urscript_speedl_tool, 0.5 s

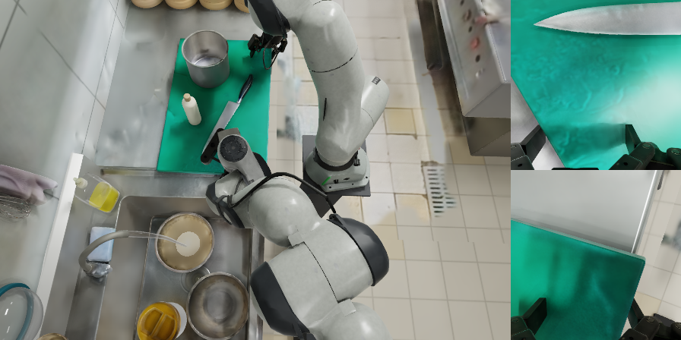R 24 1062 897, -35 94 -5, 92 35 20, 88. L -73 1055 415, -5 96 26, 50 -20 84, 88. Camera 1079, 0 94 35, 100 0 0

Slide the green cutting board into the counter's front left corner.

speedl(in_tool([-0.024, 0.052, -0.041, -0.02, 0.05, 0.02]), a=5) # right
rq_move(0) # right
speedl(in_tool([-0.028, -0.041, -0.016, 0.07, -0.06, -0.07]), a=5) # left
rq_move(0) # left
